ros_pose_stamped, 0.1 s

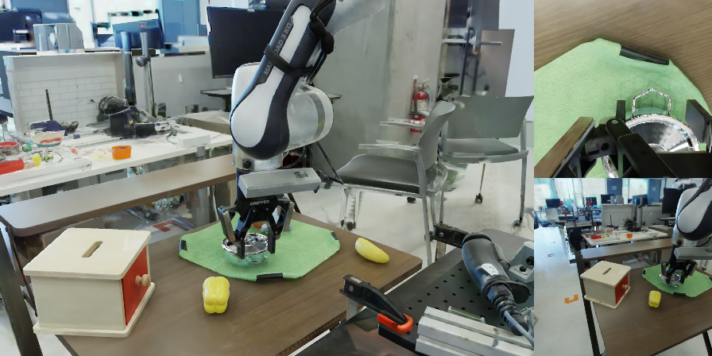R 614 88 44, 1 1 -100, 31 95 1, 58. Camera -2 617 448, 71 -64 -30, -67 -74 0
pose: {position: {x: 0.6141, y: 0.0878, z: 0.0441}, orientation: {x: 0.157, y: 0.988, z: 0.004, w: 0.004}}
gripper: {position: 0.0584}

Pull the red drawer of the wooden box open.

pose: {position: {x: 0.5894, y: 0.1114, z: 0.0896}, orientation: {x: 0.183, y: 0.983, z: -0.005, w: 0.012}}
gripper: {position: 0.0697}
